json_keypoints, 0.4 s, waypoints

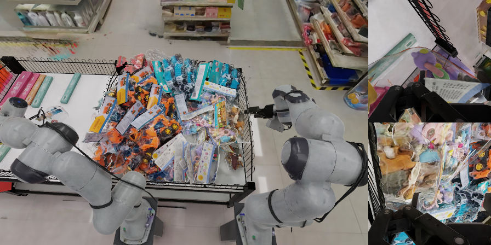R 534 -294 350, 30 61 -73, -12 79 60, 88. L 301 1074 390, -21 73 -65, -64 40 65, 72. Camera -129 46 1343, 51 3 -86, 5 -100 -1
{"right": {"points": [497.2, -367.4, 438.0, 540.1, -336.9, 317.4, 527.1, -251.8, 382.7]}, "left": {"points": [325.9, 987.0, 468.5, 271.6, 1093.1, 420.4, 330.7, 1055.9, 360.1]}}

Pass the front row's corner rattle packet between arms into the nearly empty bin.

{"right": {"points": [495.9, -367.0, 437.3, 538.5, -336.4, 316.7, 525.7, -251.4, 382.0]}, "left": {"points": [330.4, 1033.2, 287.0, 276.5, 1127.7, 230.1, 311.1, 1111.4, 194.3]}}
